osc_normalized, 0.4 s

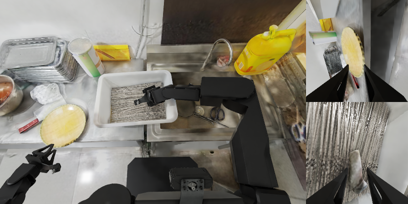R 492 117 62, 40 34 -85, 79 34 51, 47. L 203 581 63, 81 -11 -57, -57 8 -82, 38. Camera 128 90 750, 43 -1 -90, -1 -100 1

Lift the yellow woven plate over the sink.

[-0.025, -0.034, 0.308, 0.008, -0.004, 0.000, 0.04, 0.000, 0.114, -0.129, 0.000, 0.000, 0.000, 0.24]
